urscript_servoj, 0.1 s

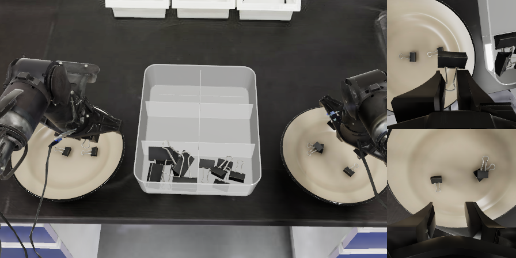R joints 9 121 -100 -14 67 66, 455 -286 97, 19 -23 -95, 80 60 1, 36. L joints -10 113 -98 -4 68 2, 435 217 140, 20 -11 -97, -18 -98 7, 11. Camera 3 18 853, 53 1 -84, 2 -100 1
servoj([0.1513, 2.1090, -1.7396, -0.2428, 1.1679, 1.1595]) # right
rq_move(150) # right
servoj([-0.1746, 1.9641, -1.7070, -0.0767, 1.1795, 0.0297]) # left
rq_move(223) # left

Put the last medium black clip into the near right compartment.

servoj([0.2015, 2.0742, -1.6206, -0.3026, 1.1647, 1.1436]) # right
rq_move(160) # right
servoj([-0.3438, 2.0184, -1.7804, -0.0681, 1.1762, -0.1892]) # left
rq_move(238) # left
